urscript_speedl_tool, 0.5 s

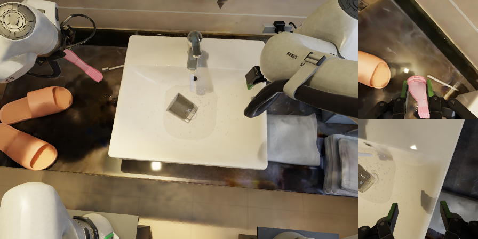R 209 726 371, -25 97 6, 95 23 19, 73. L -385 696 484, -20 88 42, 71 -16 68, 33. Camera 918, -4 94 34, 100 4 0

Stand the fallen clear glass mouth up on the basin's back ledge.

speedl(in_tool([-0.033, -0.133, -0.002, -0.32, -0.20, -0.29]), a=5) # right
rq_move(0) # right
speedl(in_tool([0.007, -0.044, -0.028, 0.12, -0.38, -0.23]), a=5) # left
rq_move(255) # left
